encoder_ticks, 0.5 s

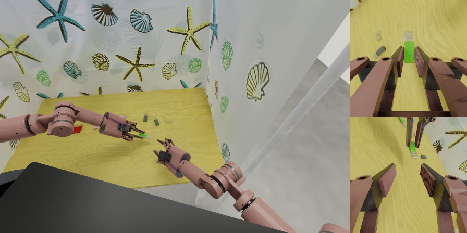R joints -79 117 58 -68 -9 26 -47, 392 178 90, 52 68 -51, 78 -14 61, 42. L joints -79 -56 123 -126 -23 50 34, 440 284 74, 36 -52 -78, -92 -6 -38, 19. Torso joints 141. Base. Head 15 50. Camera 59 18 728, 62 16 -77, 25 -97 0
1152,3385,2706,1280,1950,2345,1508,42,1153,1409,3448,613,1783,2611,2434,19,141,0,0,2048,2218,2617

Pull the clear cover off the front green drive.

1202,3386,2713,1343,1954,2321,1520,42,1266,1398,3471,568,1952,2487,2577,13,141,0,0,2050,2218,2615
